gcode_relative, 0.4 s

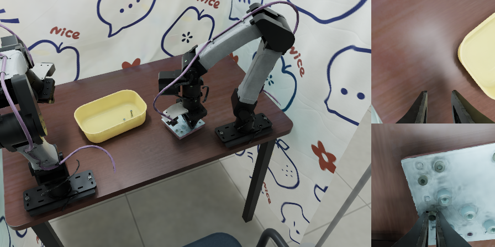R 70 -143 49, -1 -1 -100, 100 6 -1, 7. L 252 276 164, 37 -20 -91, -47 -88 0, 24. Camera -623 190 828, 64 -29 -71, -41 -91 0

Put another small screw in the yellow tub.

T1 G91 G1 X10.7 Y12.1 Z54.0 A0.0 B0.0 C-0.7 S1.6
T2 G91 G1 X0.0 Y0.0 Z0.0 A0.0 B0.0 C0.0 S24.0
